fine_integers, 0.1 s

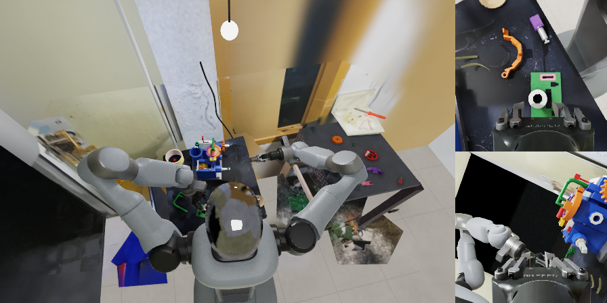R 438 -106 194, -15 99 4, 40 10 -91, 25. L 278 123 55, -8 -24 -97, -94 34 0, 51. Camera -173 16 1247, 54 -3 -84, -8 -100 -2
43828,-10642,19401,-14725,-4325,-2175,2530,27813,12328,5460,16837,-23907,2209,5121

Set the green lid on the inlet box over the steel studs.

43818,-10635,19390,-14723,-4321,-2173,2542,27576,11802,3134,16855,-23888,2167,5154
